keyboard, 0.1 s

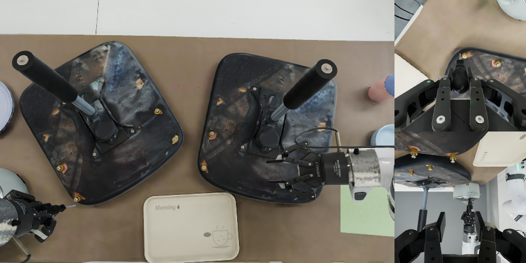R 196 636 -4, -91 42 -6, 6 -1 -100, 45. L -357 652 -99, 2 100 -4, -72 4 69, 26. Camera 874, 1 99 15, 100 -1 0

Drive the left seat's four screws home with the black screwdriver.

R> x1 L> x26
